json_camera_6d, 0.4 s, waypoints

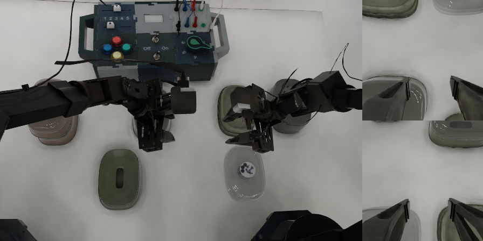R 114 23 738, -66 34 67, -4 -91 41, 47. L -25 17 719, 43 34 84, 2 92 -38, 48. Camera 767, 8 -39 -92
{"right": {"position": [0.114, 0.023, 0.738], "rotation": [-0.752, -0.245, -0.612, -0.041, -0.909, 0.414], "gripper": 0.047}, "left": {"position": [-0.025, 0.017, 0.719], "rotation": [0.901, -0.182, -0.394, 0.019, 0.924, -0.383], "gripper": 0.048}}

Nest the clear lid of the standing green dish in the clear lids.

{"right": {"position": [0.008, -0.047, 0.762], "rotation": [-0.777, -0.216, -0.591, -0.050, -0.915, 0.401], "gripper": 0.047}, "left": {"position": [-0.131, -0.036, 0.747], "rotation": [0.876, -0.228, -0.426, 0.039, 0.912, -0.409], "gripper": 0.048}}
